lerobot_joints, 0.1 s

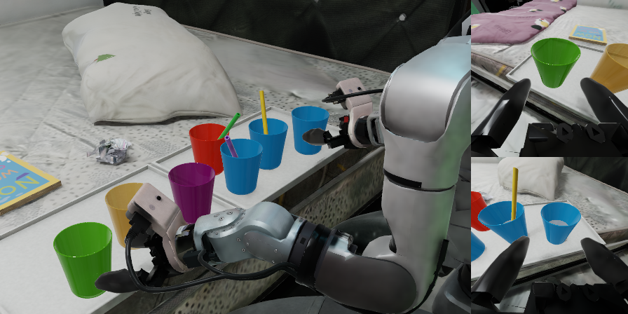R joints -6 -4 9 -11 19 24 -27, 322 -179 83, 90 -21 -39, -23 -97 0, 77. L joints -8 14 23 -12 -14 34 13, 302 308 69, 79 45 -41, 50 -87 0, 78. Camera -181 583 513, 61 -63 -48, -71 -70 0
{"right_j1.pos": -6.0, "right_j2.pos": -4.5, "right_j3.pos": 9.2, "right_j4.pos": -11.3, "right_j5.pos": 19.2, "right_j6.pos": 23.7, "right_j7.pos": -27.4, "right_grip.pos": 99, "left_j1.pos": -7.8, "left_j2.pos": 13.7, "left_j3.pos": 23.4, "left_j4.pos": -12.2, "left_j5.pos": -13.6, "left_j6.pos": 33.6, "left_j7.pos": 13.3, "left_grip.pos": 100}

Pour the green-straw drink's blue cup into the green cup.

{"right_j1.pos": -6.9, "right_j2.pos": -4.2, "right_j3.pos": 7.8, "right_j4.pos": -9.0, "right_j5.pos": 19.7, "right_j6.pos": 23.4, "right_j7.pos": -27.3, "right_grip.pos": 100, "left_j1.pos": -7.8, "left_j2.pos": 13.7, "left_j3.pos": 23.4, "left_j4.pos": -12.2, "left_j5.pos": -13.6, "left_j6.pos": 33.6, "left_j7.pos": 13.3, "left_grip.pos": 100}
